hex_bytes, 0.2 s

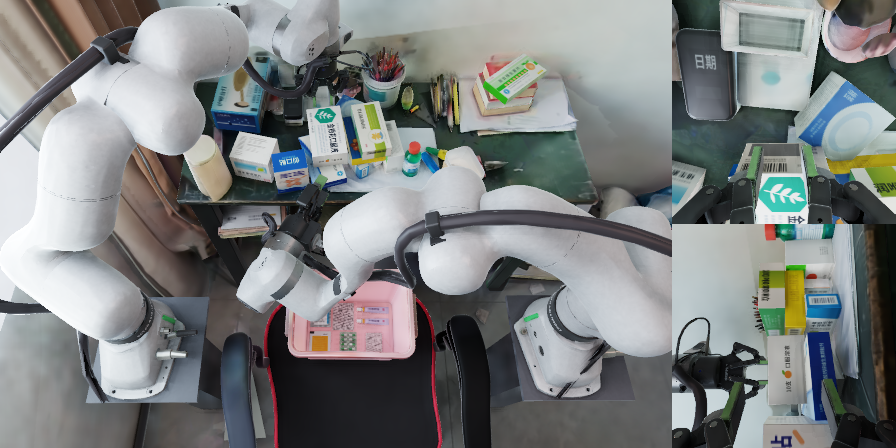R -36 1004 598, 47 -1 88, 3 100 0, 71. L -41 975 847, -1 100 -1, 99 1 13, 38. Camera 1083, 0 90 44, 100 1 0

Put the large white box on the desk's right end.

7F681086880080080039380580185E8027F8800927
